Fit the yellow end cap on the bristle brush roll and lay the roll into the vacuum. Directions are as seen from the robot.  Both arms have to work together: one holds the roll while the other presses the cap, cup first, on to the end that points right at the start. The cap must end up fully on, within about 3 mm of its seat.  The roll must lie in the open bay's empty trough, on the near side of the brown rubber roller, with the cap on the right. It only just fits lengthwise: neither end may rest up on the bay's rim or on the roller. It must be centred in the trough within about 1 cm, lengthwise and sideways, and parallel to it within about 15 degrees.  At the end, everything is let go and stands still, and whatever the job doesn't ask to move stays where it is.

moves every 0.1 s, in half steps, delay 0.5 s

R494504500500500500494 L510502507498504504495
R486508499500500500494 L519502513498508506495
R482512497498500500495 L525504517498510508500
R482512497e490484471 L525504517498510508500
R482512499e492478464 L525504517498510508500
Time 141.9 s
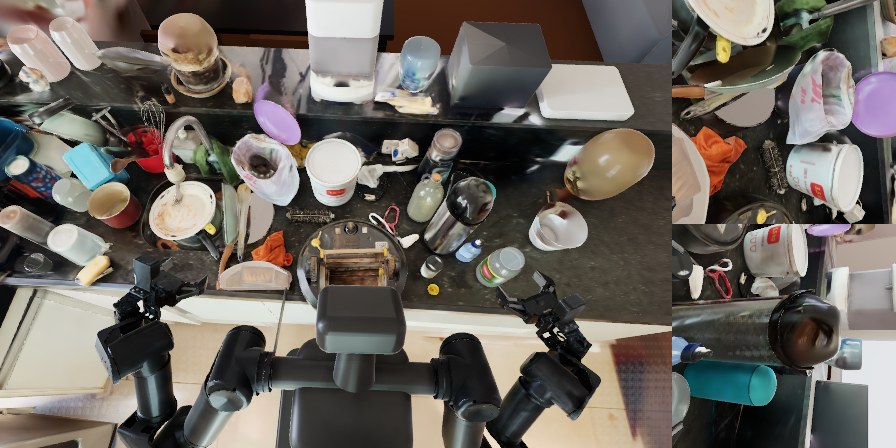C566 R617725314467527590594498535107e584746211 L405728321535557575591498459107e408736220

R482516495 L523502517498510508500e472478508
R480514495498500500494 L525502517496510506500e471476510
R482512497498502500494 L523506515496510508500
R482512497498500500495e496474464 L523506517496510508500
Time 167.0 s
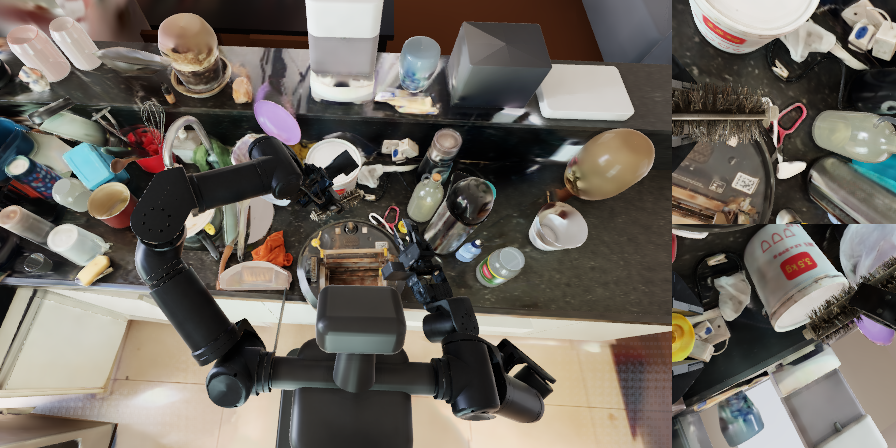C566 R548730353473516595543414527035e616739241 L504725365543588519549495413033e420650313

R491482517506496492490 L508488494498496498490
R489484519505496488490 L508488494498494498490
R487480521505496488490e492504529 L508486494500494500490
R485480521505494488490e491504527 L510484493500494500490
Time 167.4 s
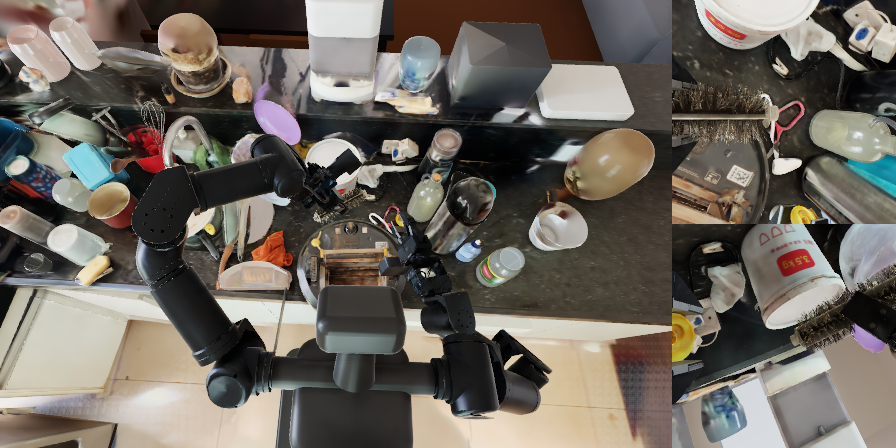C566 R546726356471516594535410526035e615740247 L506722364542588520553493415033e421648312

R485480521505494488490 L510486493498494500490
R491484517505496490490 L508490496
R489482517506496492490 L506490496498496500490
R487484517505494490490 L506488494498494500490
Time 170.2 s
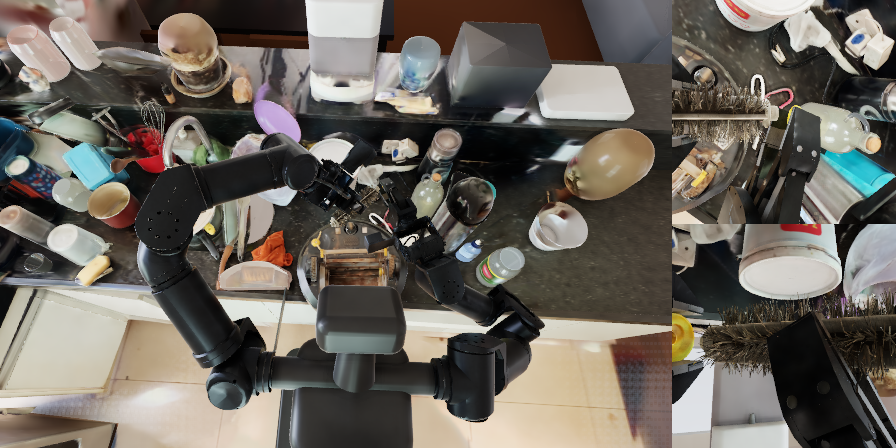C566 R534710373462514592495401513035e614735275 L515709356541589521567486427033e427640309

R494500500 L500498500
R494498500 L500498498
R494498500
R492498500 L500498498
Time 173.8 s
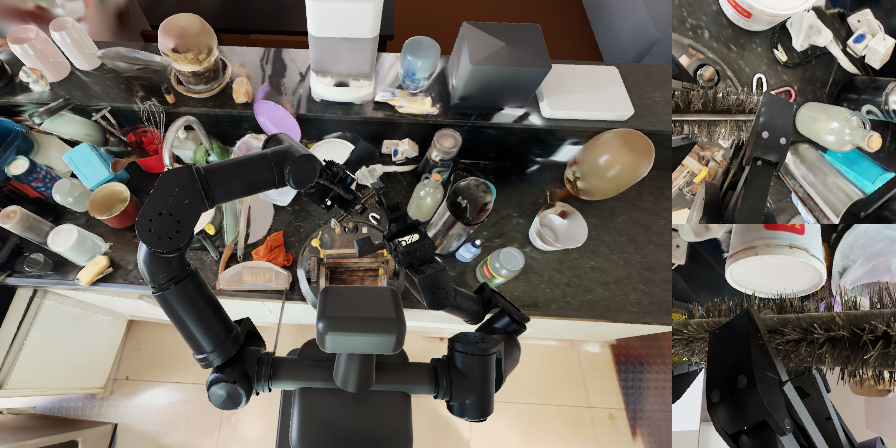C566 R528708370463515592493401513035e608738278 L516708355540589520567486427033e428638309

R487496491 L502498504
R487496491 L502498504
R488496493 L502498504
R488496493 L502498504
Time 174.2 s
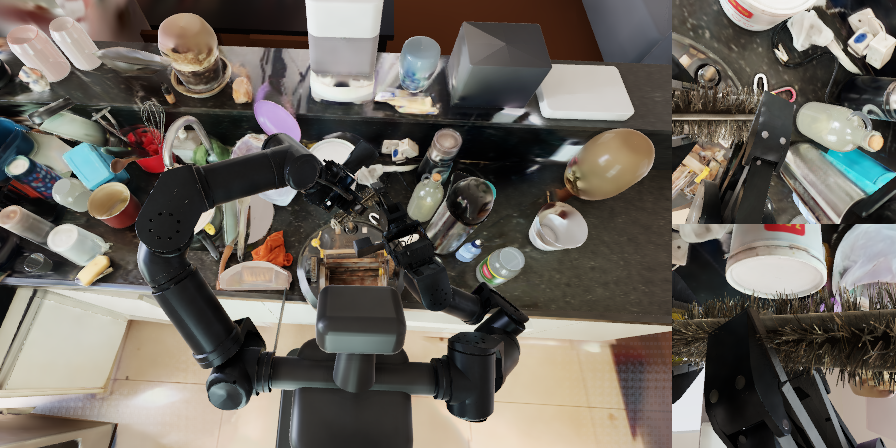C566 R527708370463515592493401513035e607739278 L516708355540589520567486427033e428638309

R487496491 L502498504
R494496498 L502498504
R500498504 L502498504
R500496504502498498532 L502498504
R500498500502498498532
R498498498500498500527
R500500500500500500509
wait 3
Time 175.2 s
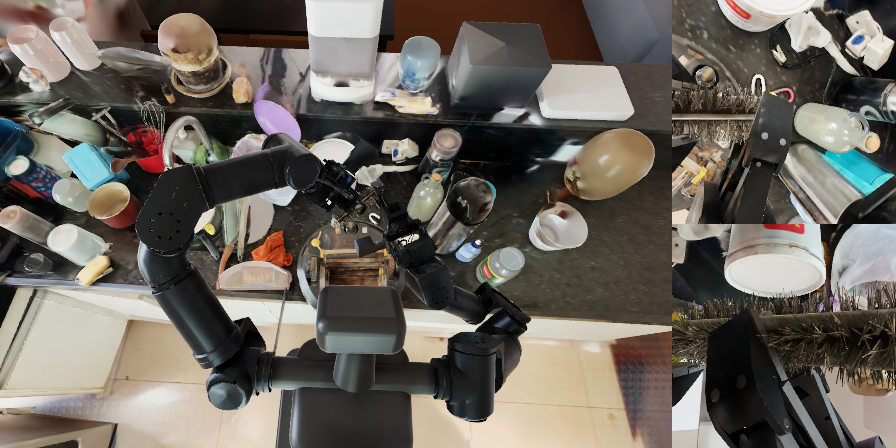C566 R527708370462514591493401513047e608738278 L516708356540589521568487427033e428638309

hold
R512500499 L497502488
R524498499 L495504476502504500490
R532500496 L494504470504506500490
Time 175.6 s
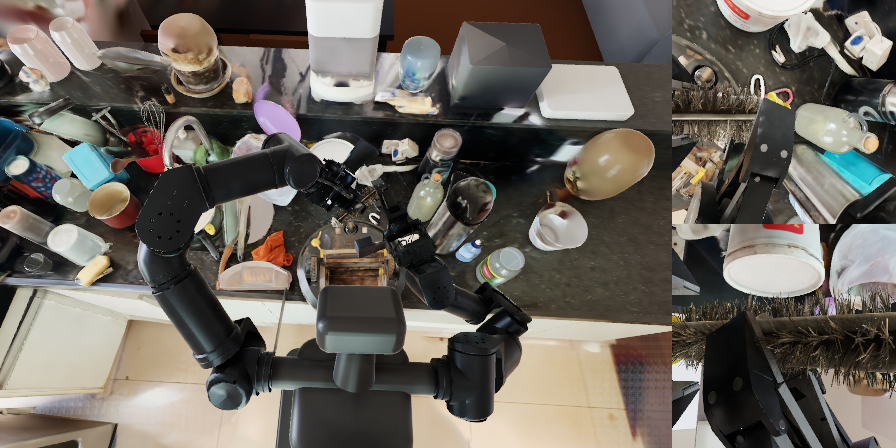C566 R527708370461514591493401512065e609738277 L516708356540589521568487427033e428638309

R530500496500498498500 L494504472504506500490
R530502496 L494502472504508500490
R532500498 L492502472506508502490
R530502496500498500500 L494502472504506502490
R530500496 L494502472504506500490
R531500490500498498500 L499508476506508500490
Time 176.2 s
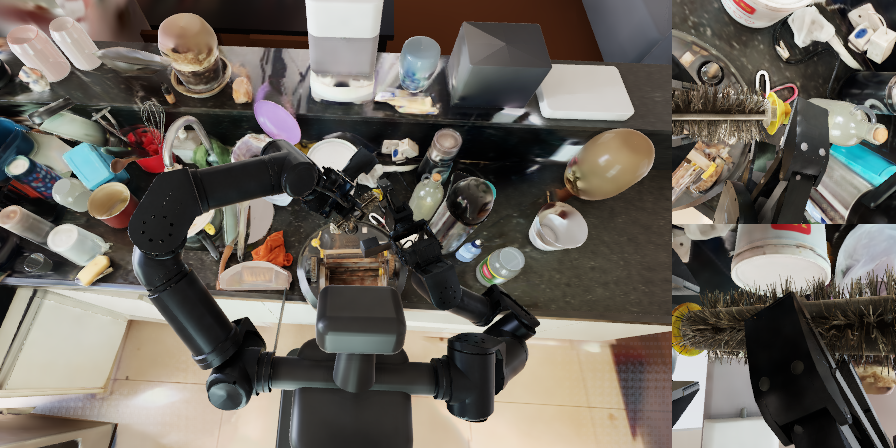C566 R531707370461514591493401512065e613736275 L515709351541589521565488425033e425638307

R525502485500496498500 L501512476506510502490
R525504483500496498500 L503516474506512502490
R525504481498496500500 L501516476506512500490
R525504481498496498500e526478458 L501518474506512500490
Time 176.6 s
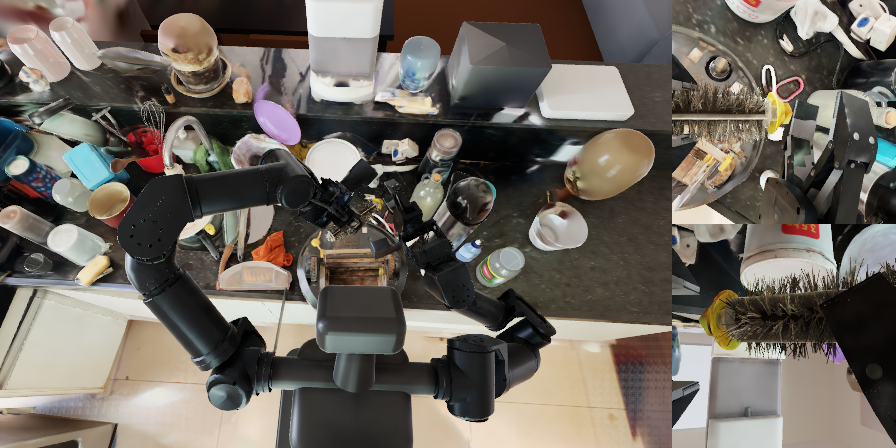C566 R537707369459514590493401512065e619732271 L514710345541589521561491422033e422638306

R525504481500496498500e524478459 L503518476506510502490
R525506481500496500500 L503518476506510502490
R523506479498496498500 L503520480506512502490
R523506479498496498500 L503522480506512502490
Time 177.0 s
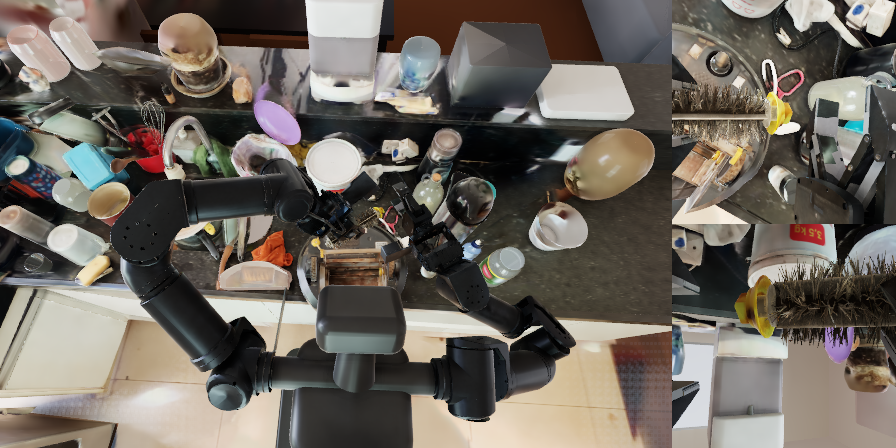C566 R542707366457514589493401512065e625726264 L514713341542588523555495417033e420639305

R523504479500494498500 L505520478506512502490
R523508479 L505520478506512502490
R523510481498496498500e507484456 L505520480506512500490
R519510479498494500500e499500452 L503522478506512500490
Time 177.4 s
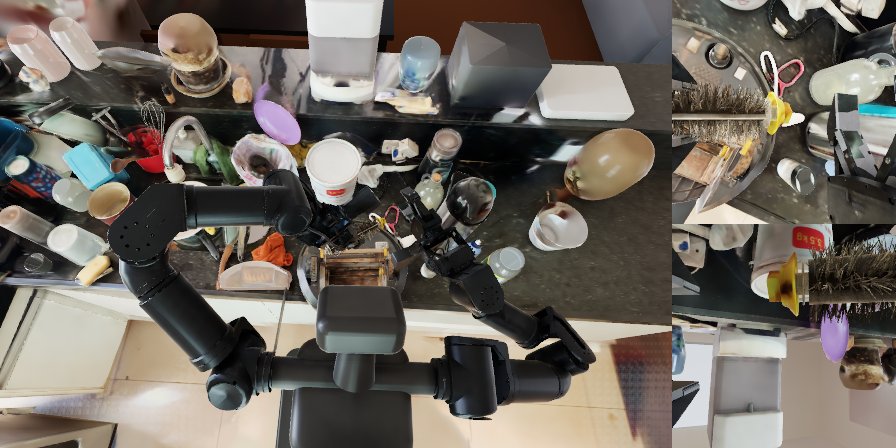C566 R546707362454513588493401511065e630721257 L514716336543587524548500412033e419640305

R525508481 L503522478506512502490
R525508481498498500500 L503522478506512502490
R525506481498496500500 L505520478506512502490
R525506485498498500500 L503520480504510502490
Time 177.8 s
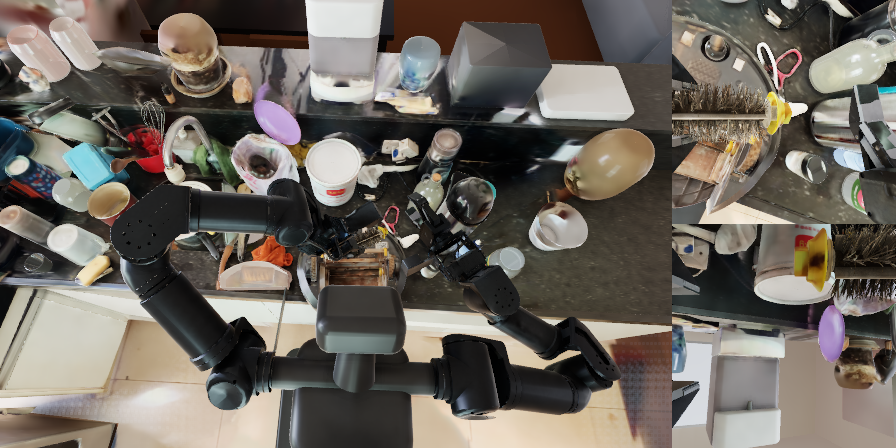C566 R550706358451513586491401510065e635713249 L515720332544586524540506409033e418642306

R516506493 L503520482504510502490
R506504498 L503522482506510502490
R502502498 L501526480506510502490
L501528478504510502490
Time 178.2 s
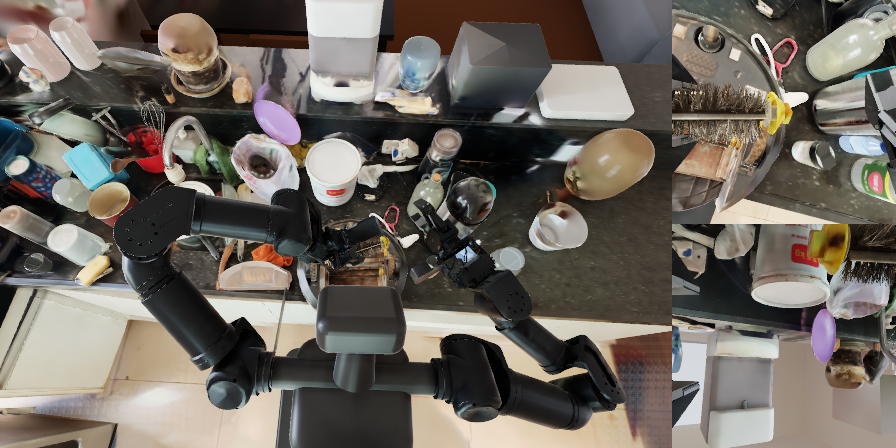C566 R554707354447513584491401510065e634714240 L516725328545586525532511406033e418643307

R502502498 L501528480504510502490
Re494512496 L501526480504510502490
Re494512496 L499528482504510502490
L497528484504508502490
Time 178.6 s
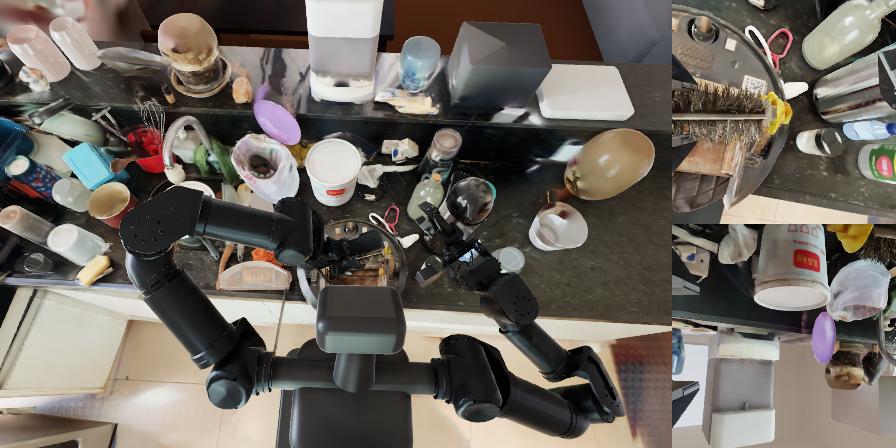C566 R556707352447514584491401510065e633715236 L517728325546585526524515404033e419645309

L497530484504508502490
L499530484504508502490
L499530484502508502490
L499530484502508502490
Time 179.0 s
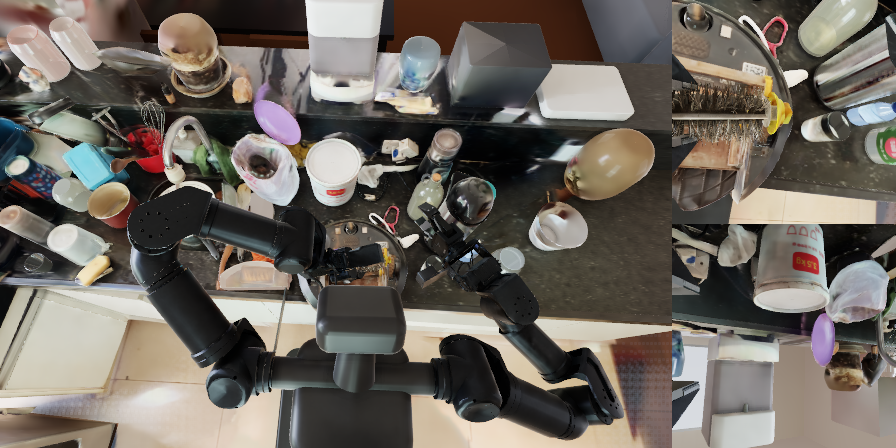C566 R556708352447514583491401511065e632716235 L517733321547584526517520403033e420647311

L497530484502508500490
L497530484502508500490
L497530490
L498532496500502502490
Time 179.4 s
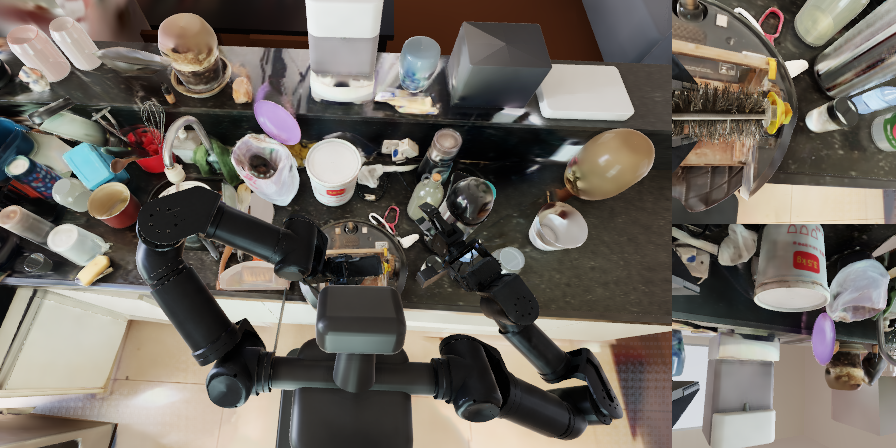C566 R557708352447514584491401511065e632716235 L517739319548584526511524403033e421650313

L498534498
Re494512498 L498532498500502500490
Re494512498 L498530498
L498528498
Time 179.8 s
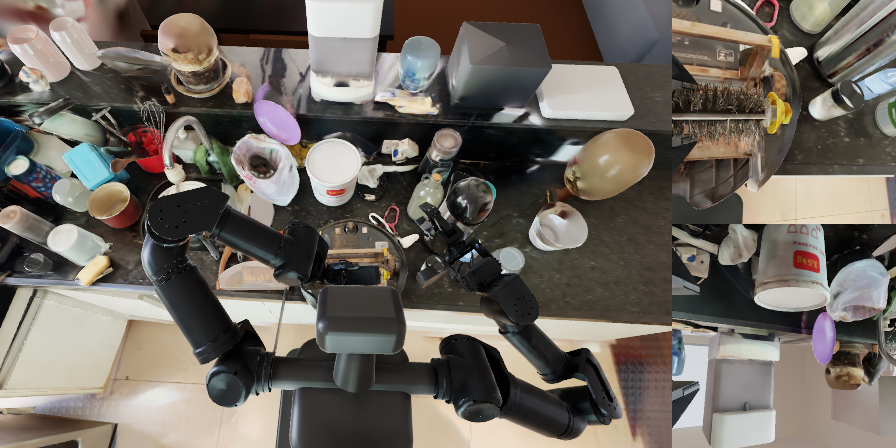C566 R557708352447514584491401511065e632717235 L517744316550583525505526404033e422653315

L500524500
L500522500500500502490
L498520500
L498518500
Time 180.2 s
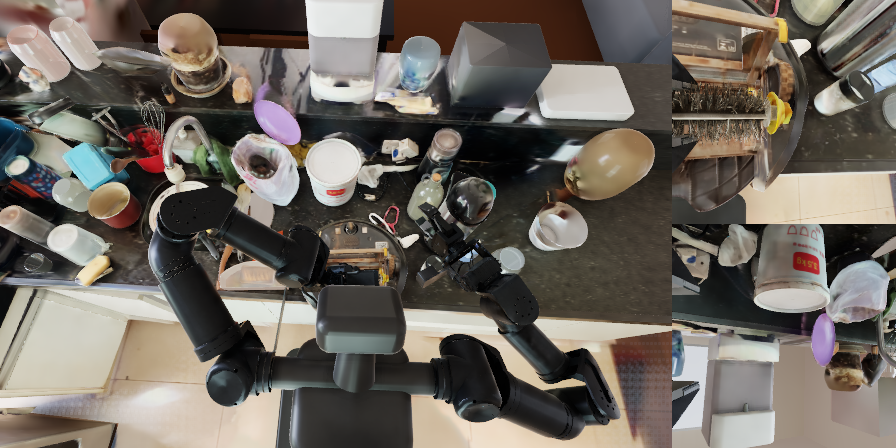C566 R557708352447514583491401511065e631718235 L517750316550583525503527404033e423657317

L498516502
L500516502
L500514500
L498514500
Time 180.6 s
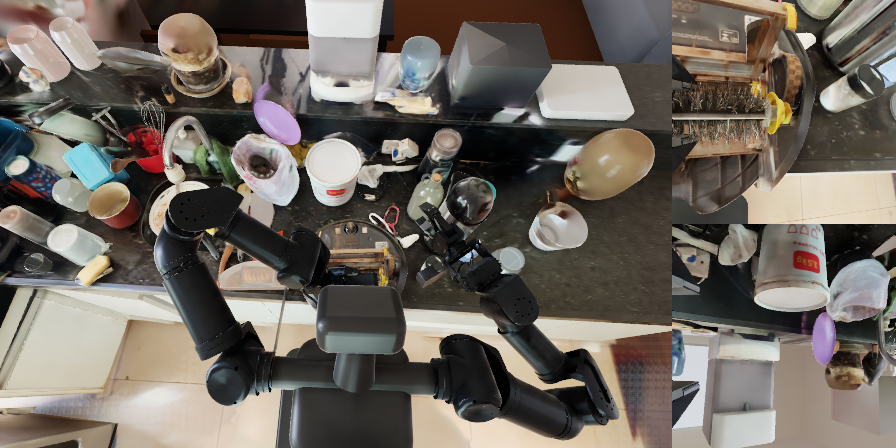C566 R557708352447514584491401511065e631718235 L517754316549583525503527404033e424660319

Re494512498 L498512502
Re494512498 L498510502
L500510500
L500510500
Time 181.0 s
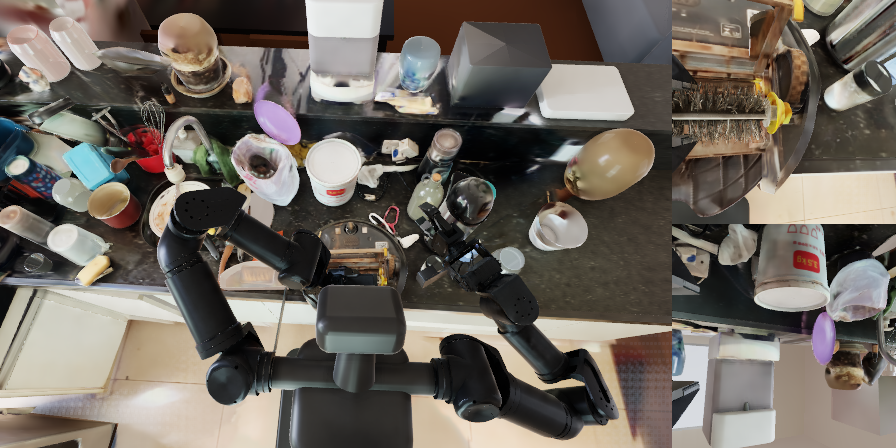C566 R557708352447514584491401511065e631718235 L517757316549583525502527404033e425662320

L500508500
L498506502
L498506502
L500508502
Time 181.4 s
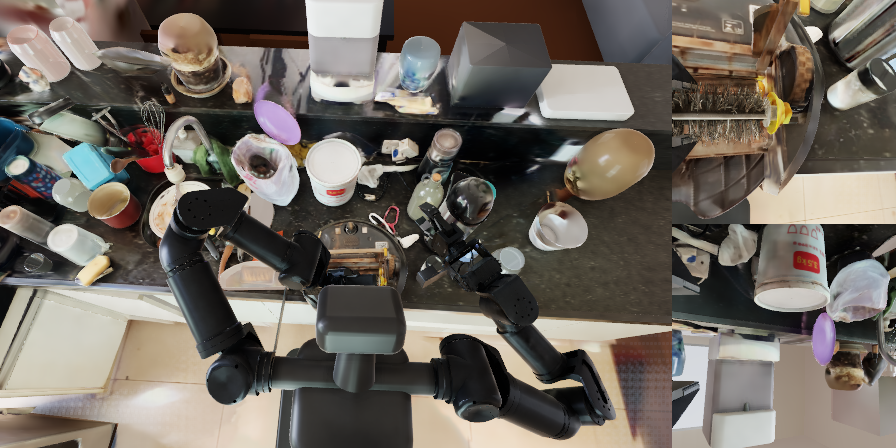C566 R557708352447514584491401511065e630719235 L517759317549583525502527404033e425663321

L500508500
L498508500
L498506502
L500506502
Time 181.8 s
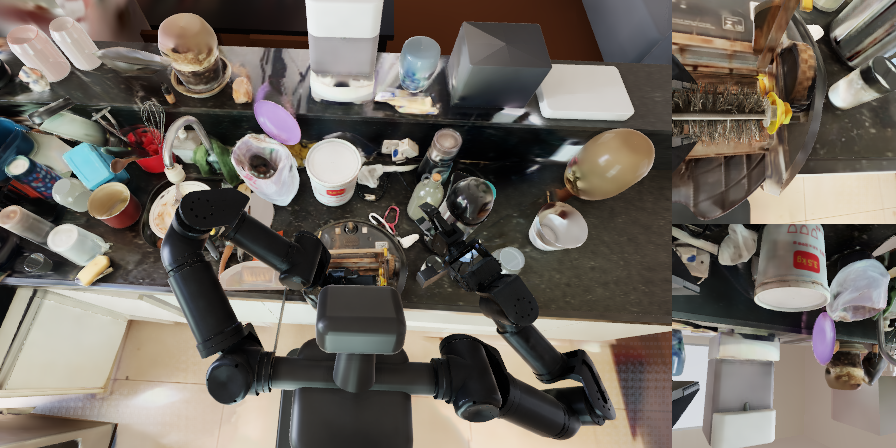C566 R557708352447514584491401511065e630719235 L517760317549583525502528404033e426664321

Re494512500 L500508500
Re492512500 L500508500
L498508500
L498504500
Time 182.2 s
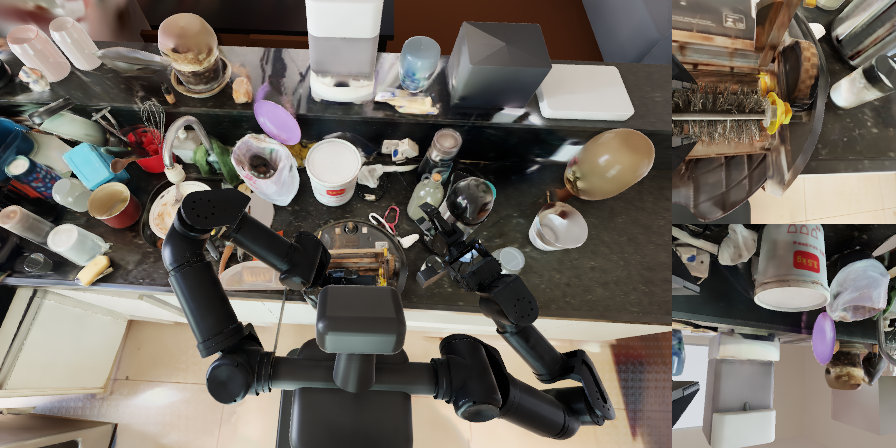C566 R557708352447514584491401511065e630720235 L517762317549583525502527404033e426665321

hold
hold
hold
L500510500
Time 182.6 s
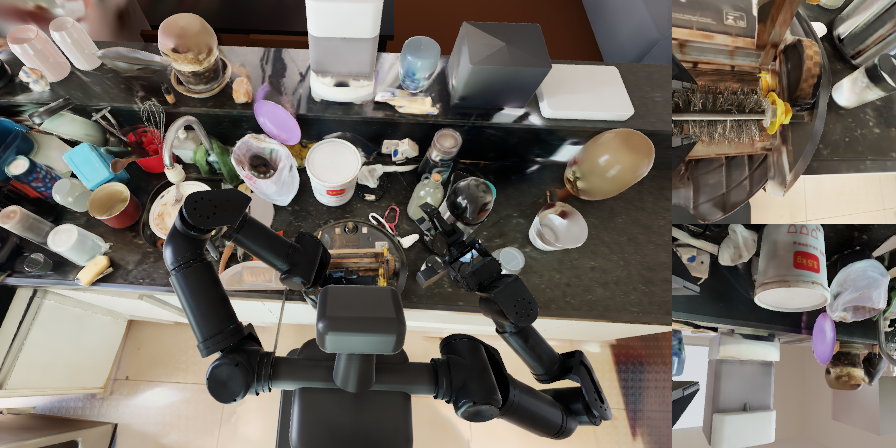C566 R557708352447514584491401511065e629721235 L517763317549583525502527404033e426666322

L502516500
L500512498
L500512500
L500514502
L500516500
L500514500
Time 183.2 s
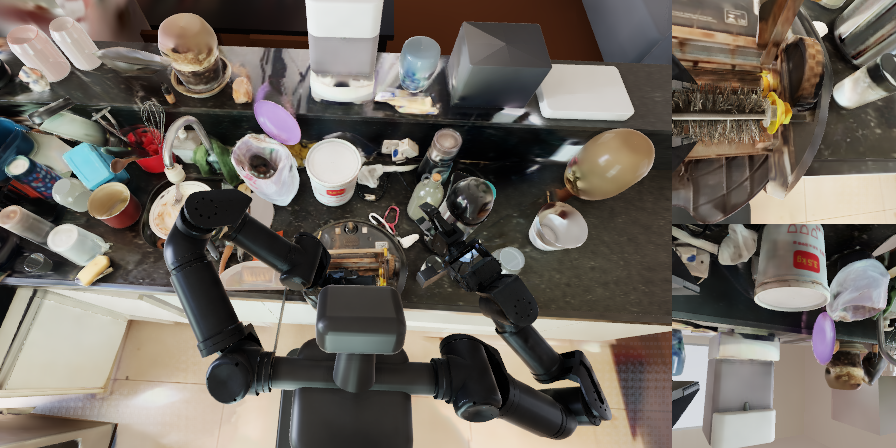C566 R557708352447514584491401511065e629721235 L517764317549583525503527404033e426667322

L500512500
L500510500
L500510500
L500510500
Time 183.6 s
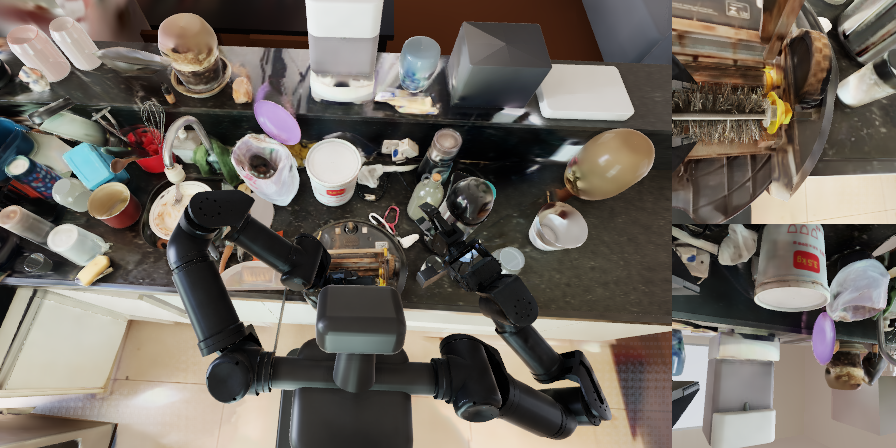C566 R557708352447514584491401511065e629721235 L517767317549583525503527404033e427669323

L500508500
L500506500
L500506500
L500508500
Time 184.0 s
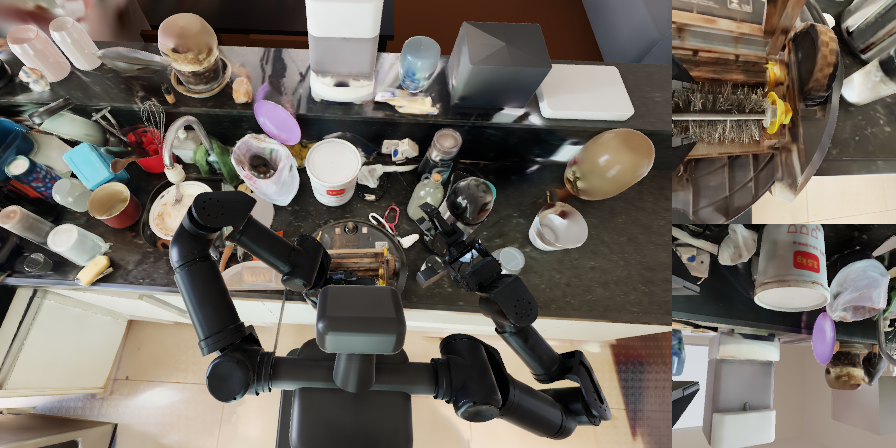C566 R557708352447514584491401511065e629721235 L517769317549583525503527404033e427671323

L500506500
L500506502
L500506502
L500506500
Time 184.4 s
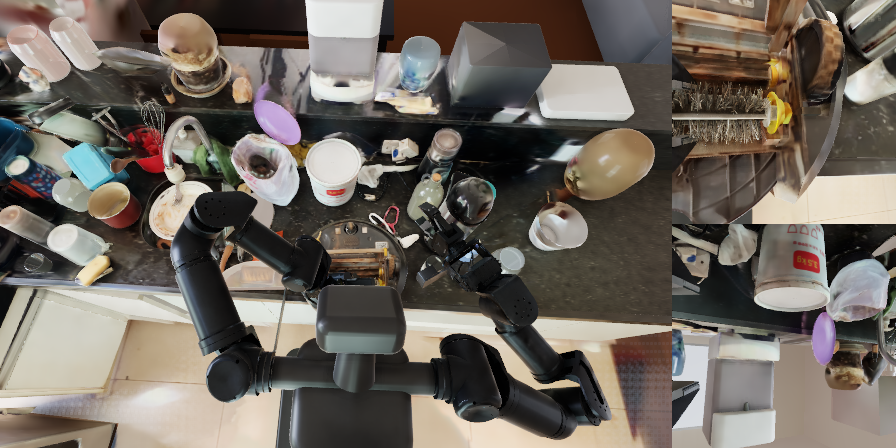C566 R557708352447514584491401511065e629721235 L517770317549583525503527404033e428672323

L500506498
L500506500
L500506500
L500506500
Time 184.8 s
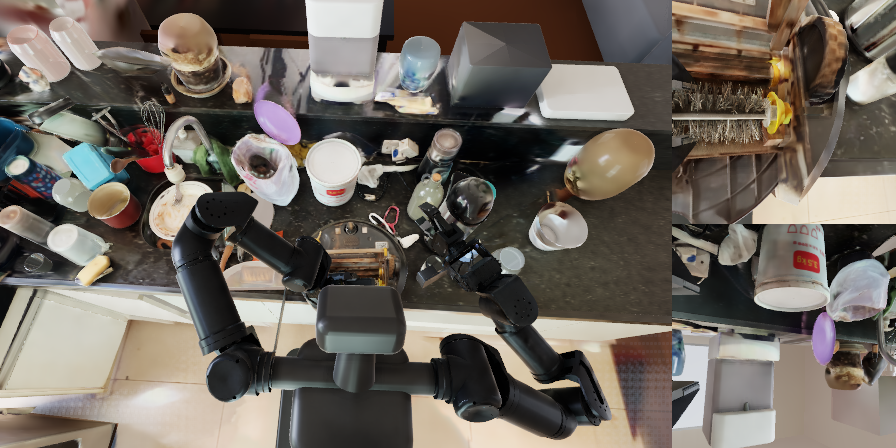C566 R557708352447514584491401511065e629721235 L517771318549583525503527404033e428673324

L500506500
hold
hold
hold
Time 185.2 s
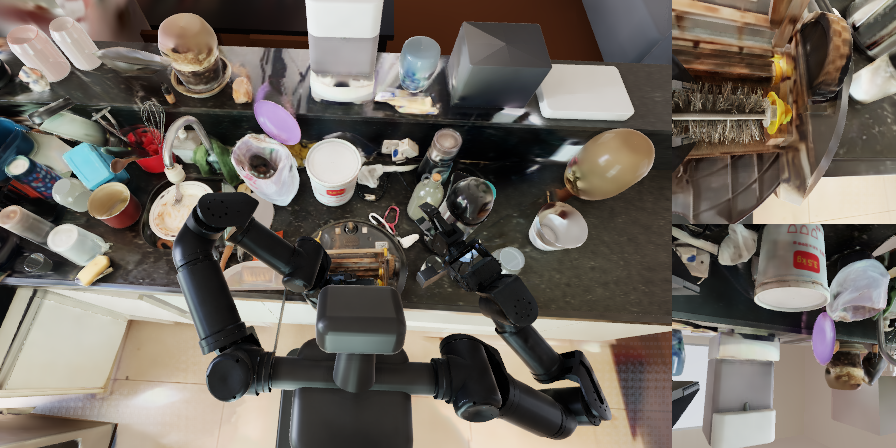C566 R557708352447514584491401511065e629721235 L517772317549583525503527404033e428673324

hold
L500500500502500500514
L500500500500500500507
L500500498500500500505
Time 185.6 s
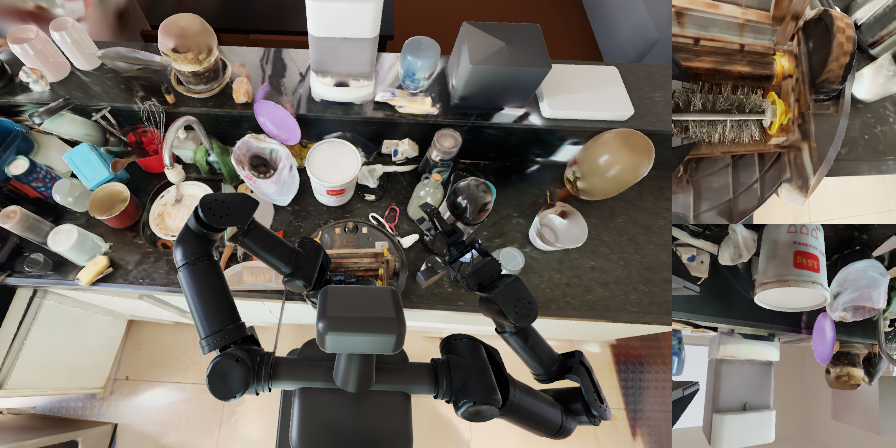C566 R557708352447514584491401511065e629721235 L517773317549583525503527404033e428674324

hold
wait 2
L500490498
L500480496
L499454490
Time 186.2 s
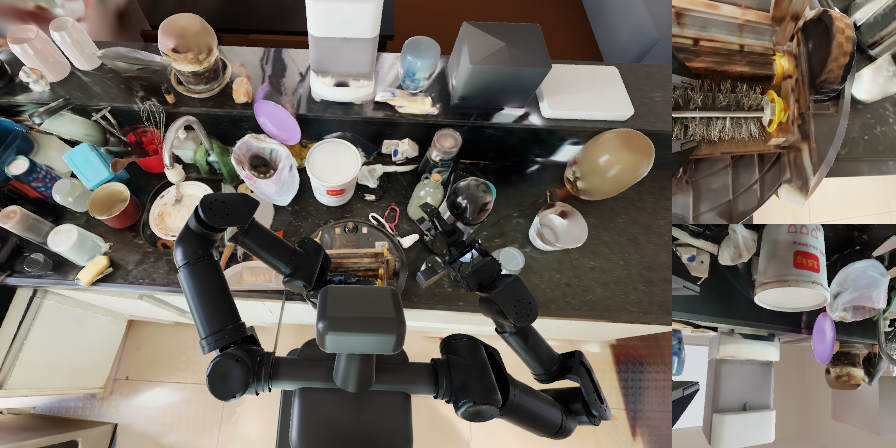C566 R557708352447514584491401511065e629721235 L517773317549583526503528404040e428674324

L499434484
L501410480502502498515
L501396478502502498515
L503392480504502498519
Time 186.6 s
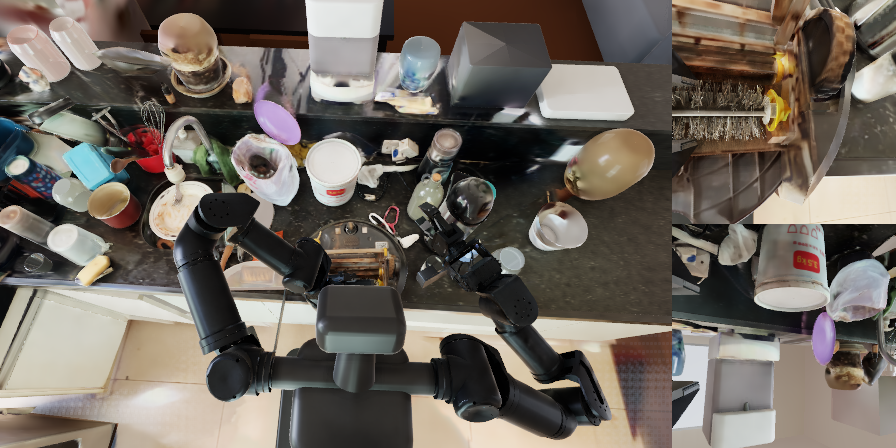C566 R557708352447514584491401511065e629721235 L517772317549583525503527404040e428673324

L503396480504502498512
L501438490504502498507
L502476504
hold
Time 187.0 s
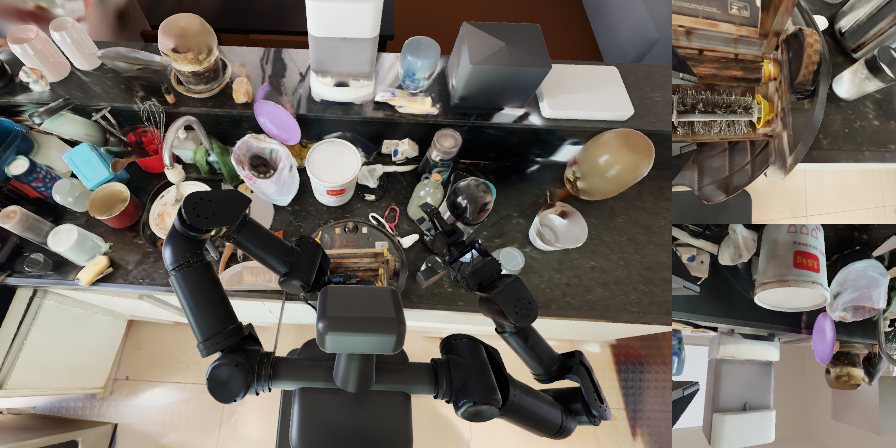C566 R557708352447514584491401511065e629721235 L516759312549584524503526403048e426664321

hold
hold
hold
hold
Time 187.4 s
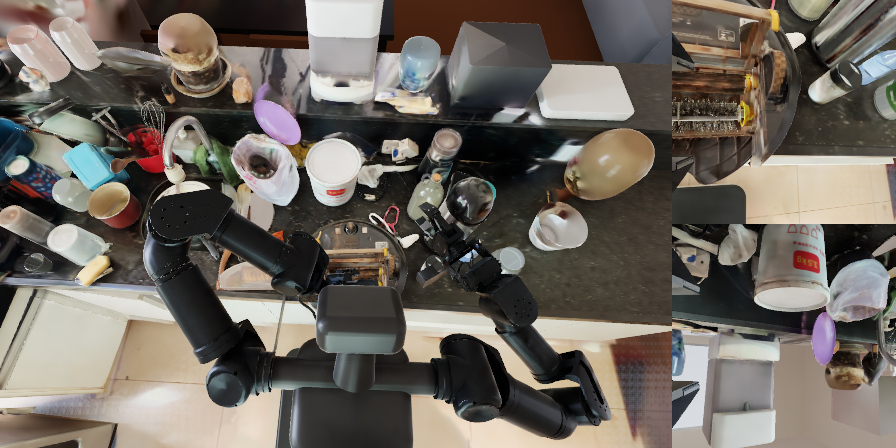C566 R557708352447514584491401511065e629721235 L516743309550583525503527404063e423652315

hold
hold
hold
hold
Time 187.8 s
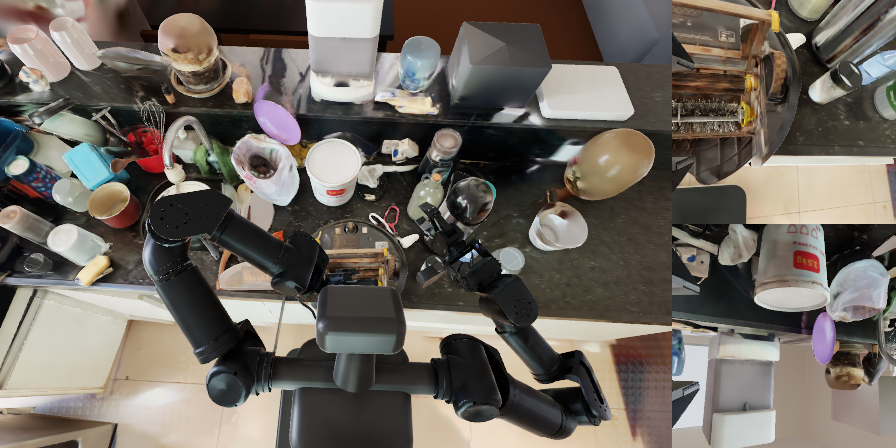C566 R557708352447514584491401511065e629721235 L516743309550583525503527404063e422652315

hold
hold
hold
hold
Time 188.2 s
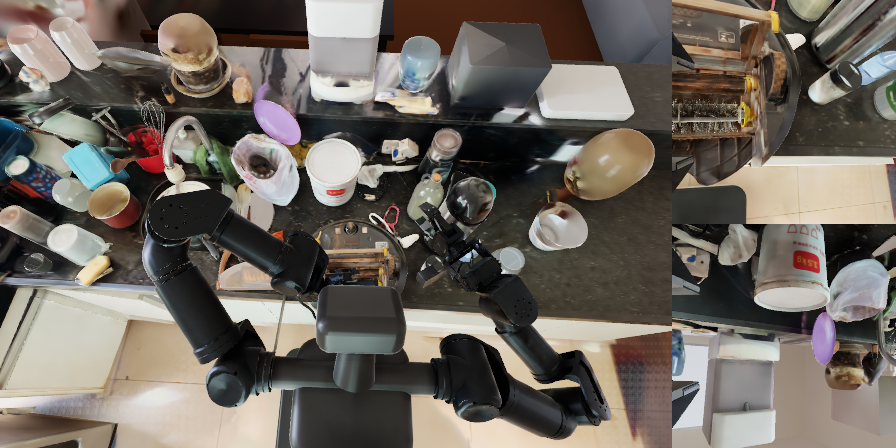C566 R557708352447514584491401511065e629721235 L516743309550583525503527404063e422652315

done
